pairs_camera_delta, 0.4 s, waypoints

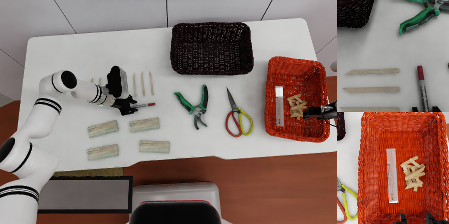R 446 13 710, 3 20 98, 99 9 -5, 35. L -134 -23 883, 46 16 87, 15 96 -25, 26. Camera 853, -2 -28 -96

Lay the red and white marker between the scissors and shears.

R: position x=+0 y=+0 z=+0 grip=-1 | L: position x=+1 y=+4 z=+2 grip=-26
